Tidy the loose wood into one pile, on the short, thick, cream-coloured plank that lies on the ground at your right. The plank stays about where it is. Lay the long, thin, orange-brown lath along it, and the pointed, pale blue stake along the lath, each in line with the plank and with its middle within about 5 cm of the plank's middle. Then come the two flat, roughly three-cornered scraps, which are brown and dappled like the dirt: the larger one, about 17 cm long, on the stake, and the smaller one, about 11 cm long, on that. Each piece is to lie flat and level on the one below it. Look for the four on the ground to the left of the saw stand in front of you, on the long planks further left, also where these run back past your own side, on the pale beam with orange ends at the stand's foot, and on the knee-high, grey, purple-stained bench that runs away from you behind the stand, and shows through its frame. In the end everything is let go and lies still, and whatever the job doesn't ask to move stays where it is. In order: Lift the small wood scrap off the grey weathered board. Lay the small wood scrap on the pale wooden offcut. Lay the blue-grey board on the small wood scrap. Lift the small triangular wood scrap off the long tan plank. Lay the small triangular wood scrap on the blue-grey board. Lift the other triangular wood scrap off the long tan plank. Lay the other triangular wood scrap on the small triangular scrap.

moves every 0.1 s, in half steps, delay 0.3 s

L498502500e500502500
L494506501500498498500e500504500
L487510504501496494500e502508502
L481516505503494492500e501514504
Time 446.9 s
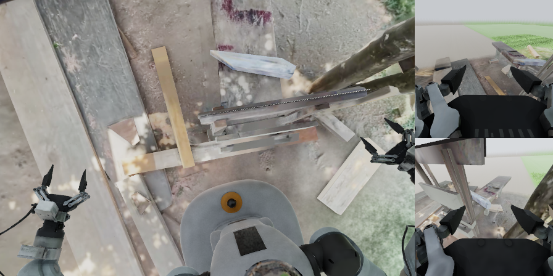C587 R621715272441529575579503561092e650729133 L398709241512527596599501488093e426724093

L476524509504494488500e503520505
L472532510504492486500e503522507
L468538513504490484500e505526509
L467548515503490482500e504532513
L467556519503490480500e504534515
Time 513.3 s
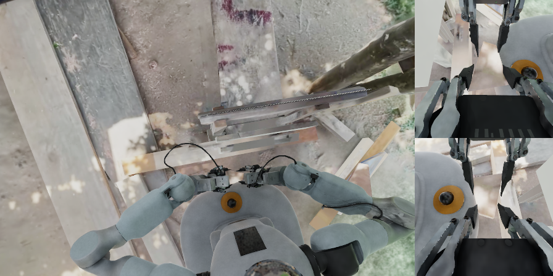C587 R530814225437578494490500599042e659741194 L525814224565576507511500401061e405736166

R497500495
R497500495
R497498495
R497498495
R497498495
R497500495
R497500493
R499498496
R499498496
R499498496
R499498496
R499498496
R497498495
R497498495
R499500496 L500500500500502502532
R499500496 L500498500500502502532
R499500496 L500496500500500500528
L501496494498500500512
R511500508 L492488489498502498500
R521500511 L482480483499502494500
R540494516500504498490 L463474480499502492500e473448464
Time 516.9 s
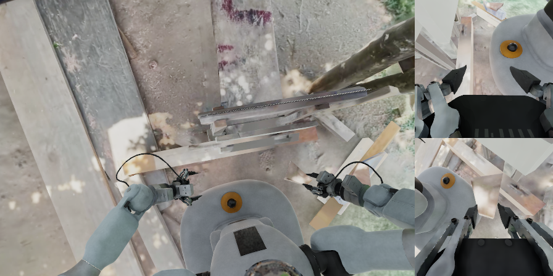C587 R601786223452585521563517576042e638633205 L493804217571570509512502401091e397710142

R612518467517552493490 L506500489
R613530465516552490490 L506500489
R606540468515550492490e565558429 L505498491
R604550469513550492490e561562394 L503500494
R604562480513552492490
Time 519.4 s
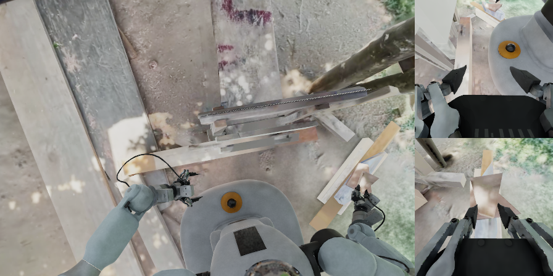C587 R686847211542571557581500441042e662706143 L494804216571570508511501401091e397710142

R501500504
R501500504
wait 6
R504502499500492502490
R507506497498482502490
R514510490498472500490e489502478
R514514488498466500490e486508474
R522516485498470498490
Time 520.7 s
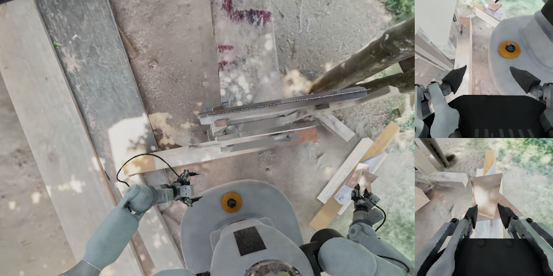C587 R687847212537571560585501447042e662707143 L494804216571570508511501401091e397710142

R521516493498470498490
R513516494498476500490e493518493
R513516492498484498490e488522484
R509512495500494498490
R506510499
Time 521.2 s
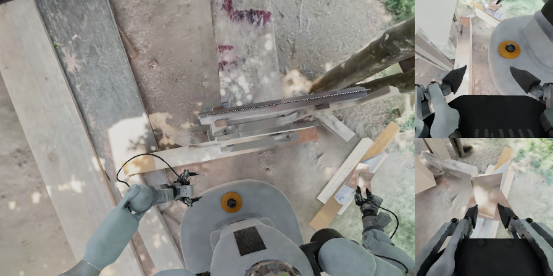C587 R688852210518572566596500474042e661709142 L494804216571570508511501401091e397710142

R498506498
R498502498e493504491
R496502497e493502491
hold
hold
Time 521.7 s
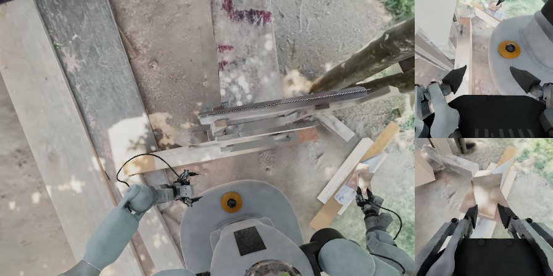C587 R689854210517572567597499476042e659712140 L494804216571570508511501401091e397710142

R500498500500498500540
R500498500500498500540
R500496500500500500540
R500494500500500500530
R500482498500500500516e493486483
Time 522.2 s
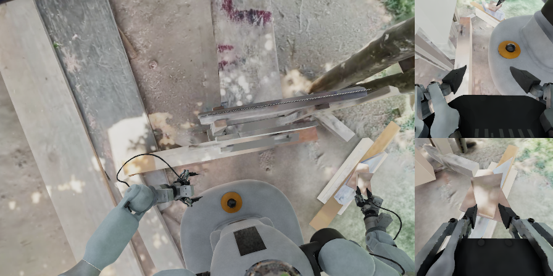C587 R689854210517572567597499477063e659712138 L494804216571570508511501401091e397710142

R501470496498500502508e491476478
R499452492496500501500
R497436491494500501500
R493424483487500504500
R489418478481498505500
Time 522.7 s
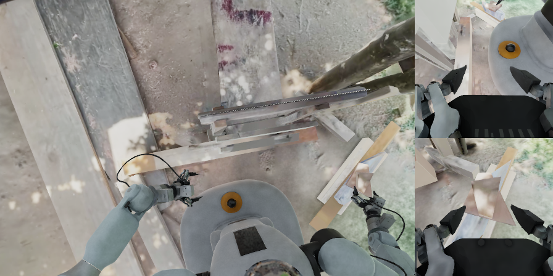C587 R690848209516573566597499477092e658705137 L494804216571570508511501401091e397710142

R487426478479498505500
R487436480481498505500
R488452484485498504500
R492464487487500504500
R495482491493500503500
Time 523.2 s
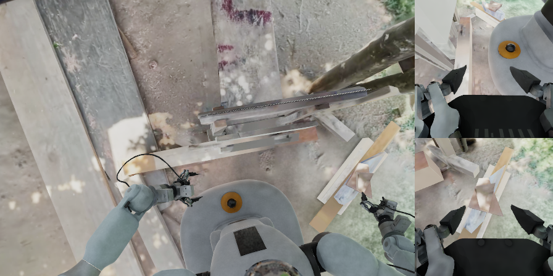C587 R688830203514583554597499477092e659683140 L494804216571570508511501401091e397710142

R498492498
hold
hold
hold
hold
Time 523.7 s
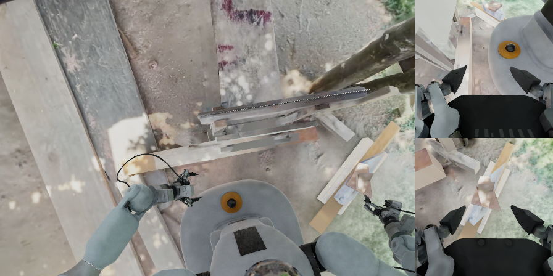C587 R688825202512586549597499477092e658675142 L494804216571570508511501401091e397710142

hold
hold
hold
hold
hold
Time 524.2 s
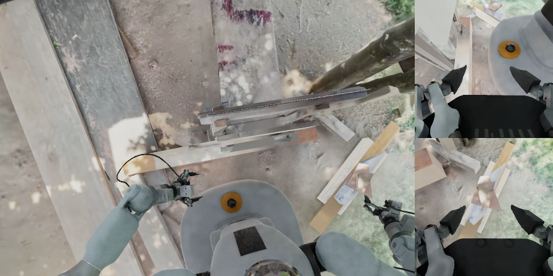C587 R688825202512586549597500477092e658674142 L494804216571570508511501401091e397710142

hold
hold
hold
hold
hold
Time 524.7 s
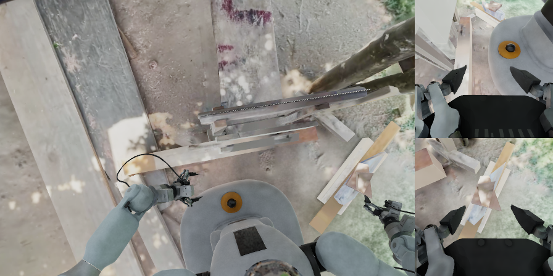C587 R688825202512586549597500477092e658674142 L494804216571570508511501401091e397710142

done
